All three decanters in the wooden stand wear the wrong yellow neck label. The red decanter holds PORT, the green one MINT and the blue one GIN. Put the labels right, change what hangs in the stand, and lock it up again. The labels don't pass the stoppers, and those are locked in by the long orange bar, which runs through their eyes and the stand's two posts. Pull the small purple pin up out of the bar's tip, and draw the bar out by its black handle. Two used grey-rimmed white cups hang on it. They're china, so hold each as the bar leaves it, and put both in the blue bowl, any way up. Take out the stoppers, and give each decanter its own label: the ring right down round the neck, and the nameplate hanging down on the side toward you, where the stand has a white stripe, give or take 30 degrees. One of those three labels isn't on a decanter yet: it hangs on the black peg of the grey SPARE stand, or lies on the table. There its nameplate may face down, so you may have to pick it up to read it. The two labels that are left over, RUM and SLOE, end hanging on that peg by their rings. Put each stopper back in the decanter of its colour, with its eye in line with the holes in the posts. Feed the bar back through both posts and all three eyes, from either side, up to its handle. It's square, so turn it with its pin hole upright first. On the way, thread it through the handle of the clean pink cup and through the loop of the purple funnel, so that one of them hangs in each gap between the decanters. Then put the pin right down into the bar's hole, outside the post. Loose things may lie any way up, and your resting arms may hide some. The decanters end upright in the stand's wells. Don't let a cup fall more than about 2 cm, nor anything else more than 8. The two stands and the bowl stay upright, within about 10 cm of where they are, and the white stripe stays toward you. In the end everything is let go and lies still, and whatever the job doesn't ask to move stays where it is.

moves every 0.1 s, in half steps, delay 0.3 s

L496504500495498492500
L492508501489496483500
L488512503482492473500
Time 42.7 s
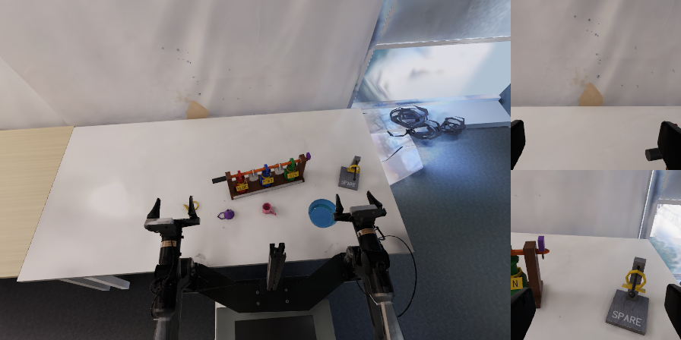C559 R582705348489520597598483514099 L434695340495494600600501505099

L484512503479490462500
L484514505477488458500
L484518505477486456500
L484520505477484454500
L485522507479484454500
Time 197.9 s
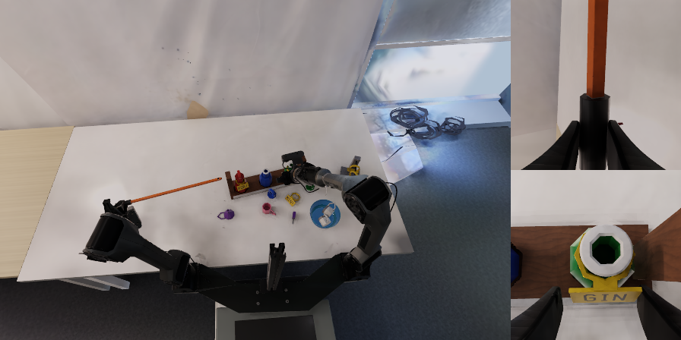C559 R536741389485590542593499536057 L369731351490545589514589457020

R500498506502502502491
R500498504500500502491
R500500502500500502491
R500500502500500502495
R498500500500500500495
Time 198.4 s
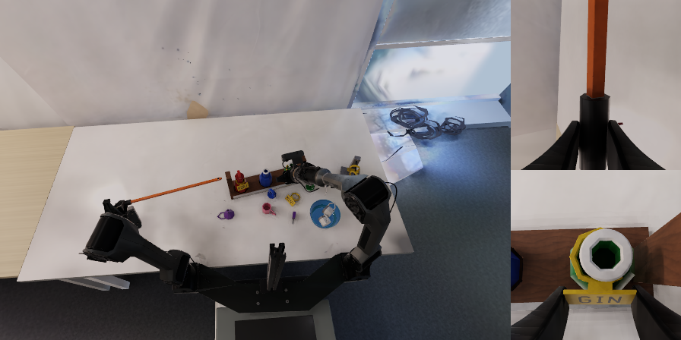C559 R536741390484589542594500535048 L369731351490545589514589457020

R498492500500500500495
R498482500500500500506
R500470500
R502460498
R502458498
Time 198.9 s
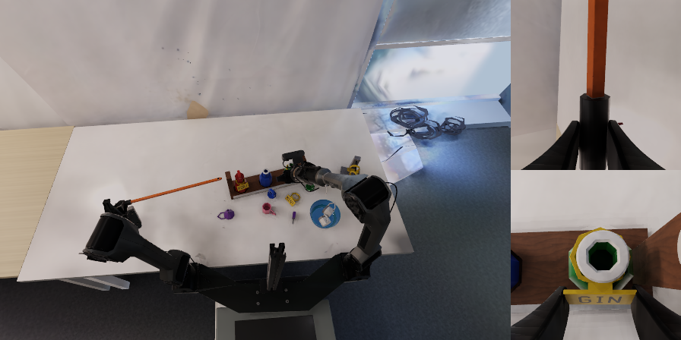C559 R536741390484589542594500535047 L369731351490545589514589457020

R502460498
R502458496
R504454496
R504466496
R502480496
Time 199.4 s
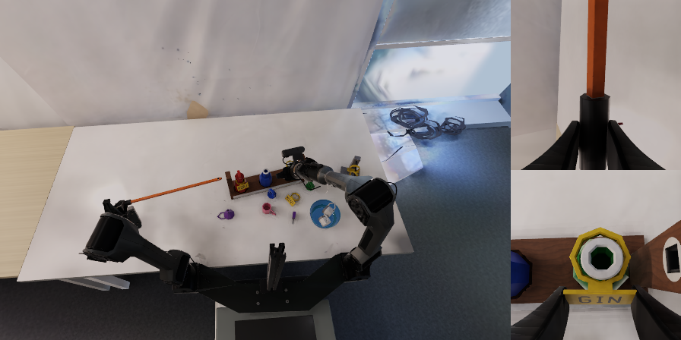C559 R536735391484589542594501535047 L369731351490545589514589457020

R504492494
R506496494
R504494494
R504494496
R504496496
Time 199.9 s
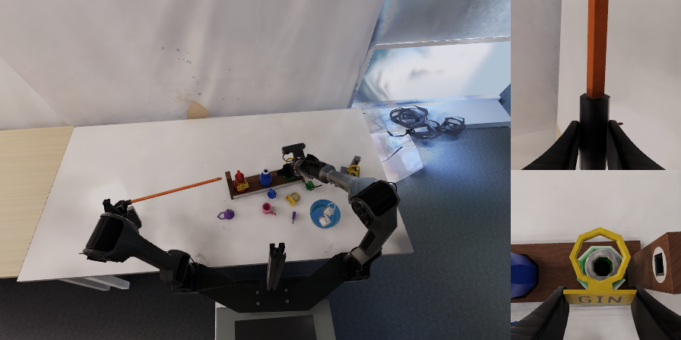C559 R535730391483589543594501535047 L369731351490545589514589457020

hold
hold
hold
hold
hold
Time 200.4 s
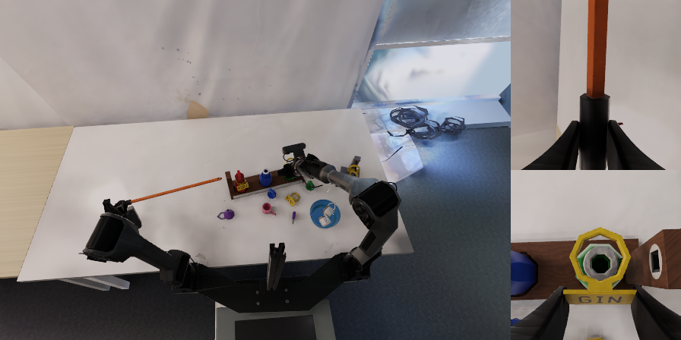C559 R536730390484589542594500535047 L369731351490545589514589457020

R479496492494500500500
R459492485488500497500
R435490479482498497500
R418496470476496494500
R428500472476496494500
R434502473476496494500
R440504473478496494500
